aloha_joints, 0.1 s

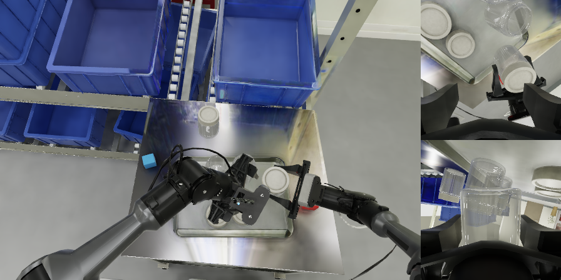R joints 2 100 -42 -85 -60 24, 332 -113 111, 34 88 -33, -93 27 -26, 74. L joints -42 94 -85 -15 57 83, 265 -12 214, 20 -49 -85, 80 -42 43, 85. Camera 73 58 819, 48 3 -88, 7 -100 1
[-0.742, 1.639, -1.482, -0.261, 0.998, 1.450, 0.99, 0.036, 1.744, -0.741, -1.476, -1.045, 0.423, 0.87]

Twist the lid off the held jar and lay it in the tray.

[-0.739, 1.675, -1.512, -0.301, 1.057, 1.471, 1.00, 0.089, 1.736, -0.738, -1.553, -1.069, 0.457, 0.67]
